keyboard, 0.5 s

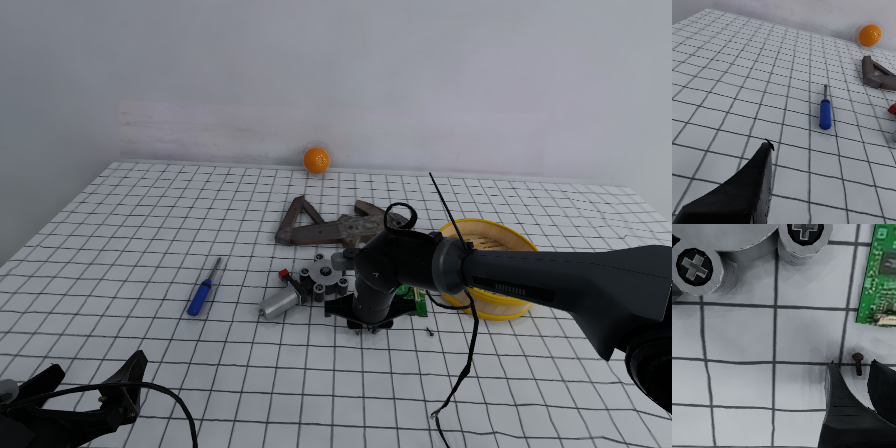R 72 498 277, 2 99 11, 100 -3 3, 21. L -276 389 153, -3 35 94, 98 -18 10, 100. Camera 512, 3 68 74, 100 -4 0

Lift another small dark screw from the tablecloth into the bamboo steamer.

R> f5 w1 x21
